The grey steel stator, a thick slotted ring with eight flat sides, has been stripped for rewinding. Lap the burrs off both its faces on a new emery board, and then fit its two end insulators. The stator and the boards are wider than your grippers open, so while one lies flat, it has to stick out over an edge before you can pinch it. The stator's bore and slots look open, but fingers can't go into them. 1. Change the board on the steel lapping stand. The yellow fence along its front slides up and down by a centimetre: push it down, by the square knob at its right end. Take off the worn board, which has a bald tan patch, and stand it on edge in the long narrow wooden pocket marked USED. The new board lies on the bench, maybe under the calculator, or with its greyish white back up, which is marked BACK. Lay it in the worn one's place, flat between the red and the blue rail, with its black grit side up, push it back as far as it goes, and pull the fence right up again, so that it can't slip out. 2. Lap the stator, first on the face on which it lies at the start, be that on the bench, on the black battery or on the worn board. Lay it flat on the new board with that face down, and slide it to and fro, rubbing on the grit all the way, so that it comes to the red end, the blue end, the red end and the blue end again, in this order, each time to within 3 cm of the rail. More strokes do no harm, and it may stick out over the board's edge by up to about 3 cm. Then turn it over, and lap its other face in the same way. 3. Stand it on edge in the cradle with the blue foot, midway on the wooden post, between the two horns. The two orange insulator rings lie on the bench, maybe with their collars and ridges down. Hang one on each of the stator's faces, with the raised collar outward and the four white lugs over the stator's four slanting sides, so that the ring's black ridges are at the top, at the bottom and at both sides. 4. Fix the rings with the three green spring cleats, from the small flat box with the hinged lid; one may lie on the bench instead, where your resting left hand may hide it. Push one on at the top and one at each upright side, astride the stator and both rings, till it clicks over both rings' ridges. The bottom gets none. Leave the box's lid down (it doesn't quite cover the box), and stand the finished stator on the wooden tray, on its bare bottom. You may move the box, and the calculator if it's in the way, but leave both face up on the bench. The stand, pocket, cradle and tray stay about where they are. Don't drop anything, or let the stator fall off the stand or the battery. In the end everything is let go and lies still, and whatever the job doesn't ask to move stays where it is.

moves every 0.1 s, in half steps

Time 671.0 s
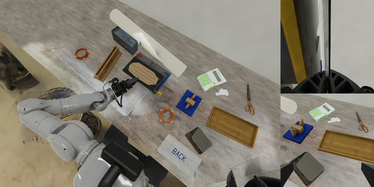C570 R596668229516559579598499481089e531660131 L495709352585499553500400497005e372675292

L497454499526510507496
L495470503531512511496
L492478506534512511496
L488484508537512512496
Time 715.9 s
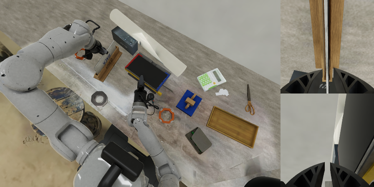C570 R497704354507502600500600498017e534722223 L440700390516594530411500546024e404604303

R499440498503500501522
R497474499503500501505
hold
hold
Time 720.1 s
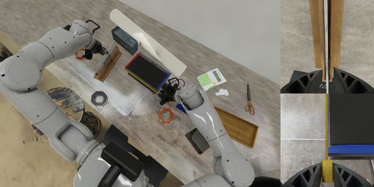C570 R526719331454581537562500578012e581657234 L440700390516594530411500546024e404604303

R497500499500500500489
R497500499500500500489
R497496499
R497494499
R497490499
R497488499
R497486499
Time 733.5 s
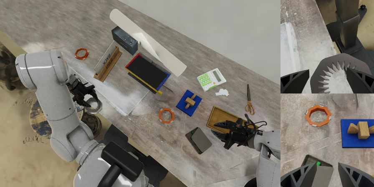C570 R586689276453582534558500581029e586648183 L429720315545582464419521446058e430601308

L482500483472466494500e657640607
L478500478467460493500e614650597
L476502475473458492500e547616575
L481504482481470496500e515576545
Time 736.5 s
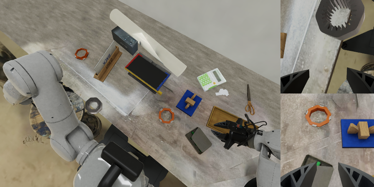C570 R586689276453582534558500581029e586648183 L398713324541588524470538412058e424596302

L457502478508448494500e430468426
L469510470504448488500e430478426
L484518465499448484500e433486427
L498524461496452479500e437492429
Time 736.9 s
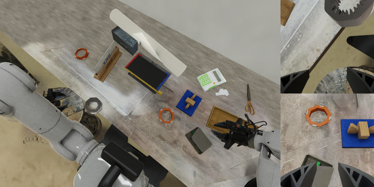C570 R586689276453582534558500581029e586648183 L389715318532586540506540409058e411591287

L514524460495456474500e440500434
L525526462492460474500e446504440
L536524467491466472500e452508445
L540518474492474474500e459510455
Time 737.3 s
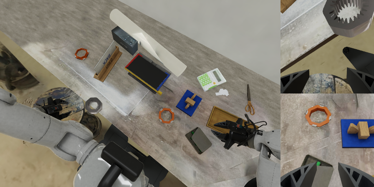C570 R586689276453582534558500581029e586648183 L393720310534583544538531413058e401592276

L536514479495480477500e467510464
L531510485495486482500e475510473
L522506490497492488500e485506484
L512502497498496494500e493504493
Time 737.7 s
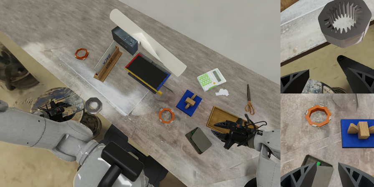C570 R586689276453582534558500581029e586648183 L398722307539580545550523417058e396593270

L506502498
L505502497
L505502497
L505502497
L504500499
L504500499
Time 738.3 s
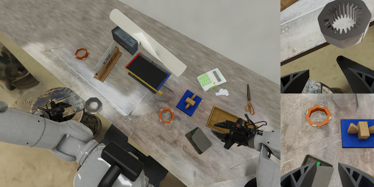C570 R586689276453582534558500581029e586648183 L398722307539580545551522417058e395593270

hold
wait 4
L497502499500498500500e496502493
L483506497499490498500e489504483
L467512493496480498500e477510469
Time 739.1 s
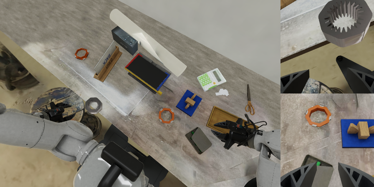C570 R586689276453582534558500581029e586648183 L396723306538580546555520419058e394594267

L451520487494470494500e469518456
L448526479492462488500e458526444
L451536470488456482500e451536434
L467544464486450471500e447548427
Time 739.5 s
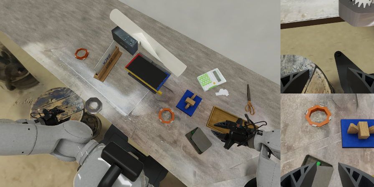C570 R586689276453582534558500581029e586648183 L387729300533581549577507437058e386600257

L488550460484446458500e445562424
L514554460484446446500e445574424
L540552466484448436500e447586427
L564544477488450427500e451596434
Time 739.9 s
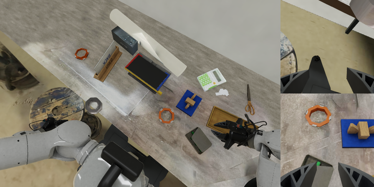C570 R586689276453582534558500581029e586648183 L391739292545572553589465472058e376614243

L579530493491452422500e459602441
L586514508495454417500e464606449
L582498523499458415500e471610459
L571488532503462417500e477608469
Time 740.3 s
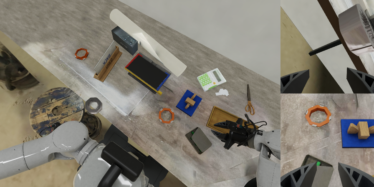C570 R586689276453582534558500581029e586648183 L408740293561542568557418500058e369634233

L557478539507466423500e484604479
L541476537510470431500e490594488
L526478536509474441500e494582494
L514482529507480452500e497568499
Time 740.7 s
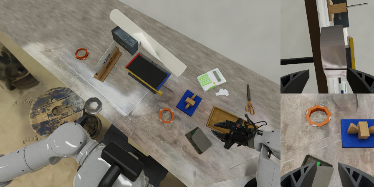C570 R586689276453582534558500581029e586648183 L415735300557509582513401502058e367651231

L507486522506486465500e498550501
L503496512504492481500e501532502
L502502503502496492500e500516500
L500502500
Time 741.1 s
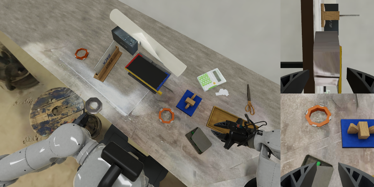C570 R586689276453582534558500581029e586648183 L415733303553500585500400500058e367657231

hold
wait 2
L508502512e497504507
L526502536500504500500e494512516
L534500545e494514516
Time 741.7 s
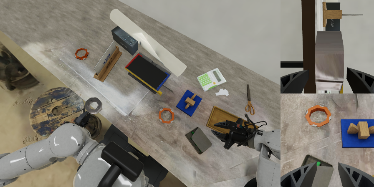C570 R586689276453582534558500581029e586648183 L418734307554500584500400501058e366658232

L520496527e497508509
L506498508
hold
hold
hold
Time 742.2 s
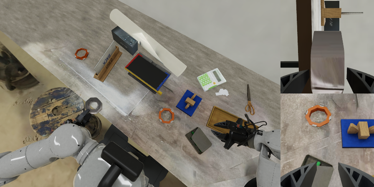C570 R586689276453582534558500581029e586648183 L419734309554500584499400500058e366659233

L501500502500500500460
L500500500500500500460
L500500500500500500460
L500500500501500502464
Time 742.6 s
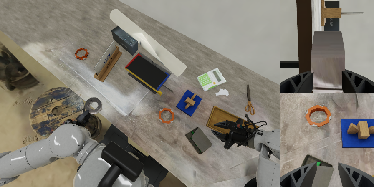C570 R586689276453582534558500581029e586648183 L419734309554500584500400500038e366659233

L500500500501500502464
L500500500500500500464
L500474500
L500450500
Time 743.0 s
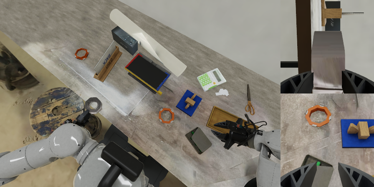C570 R586689276453582534558500581029e586648183 L419732309554501584501400501038e366656233

L503430501
L504426499
L502452499
L500478500
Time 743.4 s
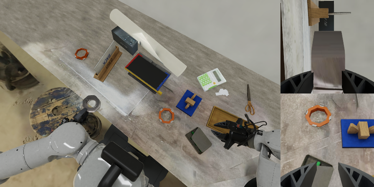C570 R586689276453582534558500581029e586648183 L419723309554502584501400502038e366647233

L501488502
L504488502
L504488502
L504488502
L504488502
L504488502
L501488502
L501492502
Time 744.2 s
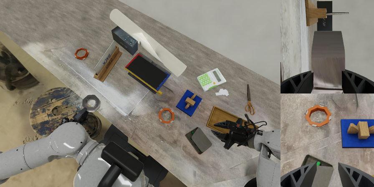C570 R586689276453582534558500581029e586648183 L419722309554501584500400501038e366647233

hold
L520484520504500495490e499510498
L568444570514502486490e497538499
L622384616527504472490e497572502
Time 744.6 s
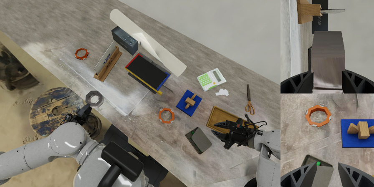C570 R586689276453582534558500581029e586648183 L428716318554494584495400496038e366651233

L646326624536506464490e499592506
L634312594535510465490e502590511
L586356551527508475490e503564512
L537432519514504488490e503530508
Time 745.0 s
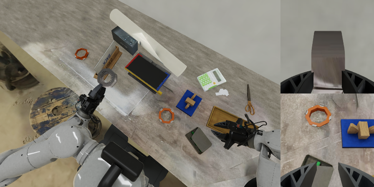C570 R586689276453582534558500581029e586648183 L449687333554468577475406478038e366665235

L509486506
hold
hold
hold
L509506506498502501490e498506508
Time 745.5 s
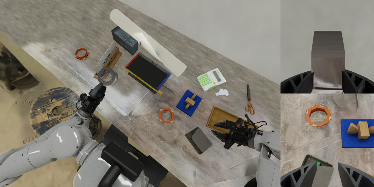C570 R586689276453582534558500581029e586648183 L450686334554467577475406478038e366667236

L533524521492508503490e495528529
L565544541486516504490e495554558
L592552556484524508490e498570588
L612548565487528513490e503572610
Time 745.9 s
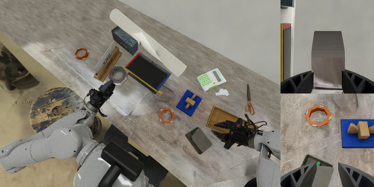C570 R586689276453582534558500581029e586648183 L464697343565480573479403492038e366676248

L618538566492528520490e509562623
L611526566494526523490e517544623
L590512563498522526490e518524610
L564500554500516522490e517508587
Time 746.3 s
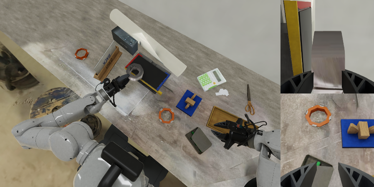C570 R586689276453582534558500581029e586648183 L483705355578498562496400502038e368684270

L536492536503508512490e512502554
L515490516503504505490e505500523
L503496505
L499496503
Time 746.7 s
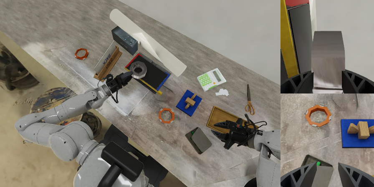C570 R586689276453582534558500581029e586648183 L487705358580501559501400501038e369684275

L498496504
L499496503
L499496503
L499496503
L499496503
L499496503
L499496503
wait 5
L500504500
L500510500
L501514497
